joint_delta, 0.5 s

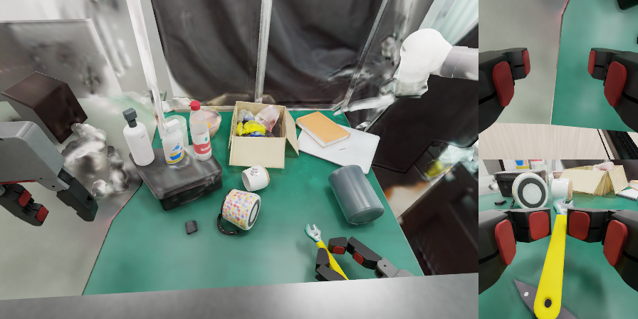R joints -74 35 -32 -89 80 -78 -34, 386 -274 78, 81 53 -26, 54 -84 -4, 2. L joints -148 -61 126 -112 -73 133 -66, 452 436 220, -1 0 -100, 1 -100 0, 106. Torso joints 577. Base. Head -3 48. Camera 135 -5 764, 67 -4 -74, -5 -100 0

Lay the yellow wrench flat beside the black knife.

R779420363659216571787498 B500500500
